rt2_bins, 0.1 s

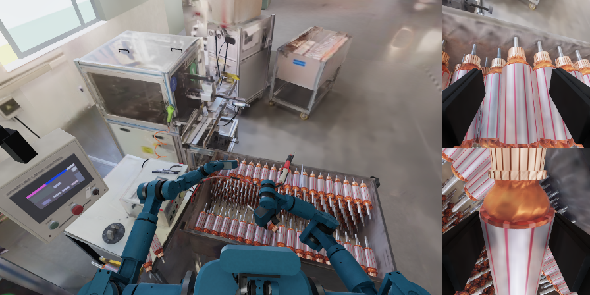R 409 -129 148, -5 -14 -99, -65 75 -7, 47. L 806 63 128, 68 -37 -63, -22 -93 30, 53. Camera -116 59 1202, 70 5 -71, 5 -100 -2

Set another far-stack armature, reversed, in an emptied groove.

0 127 128 114 120 123 109 245 128 128 128 128 128 128 70
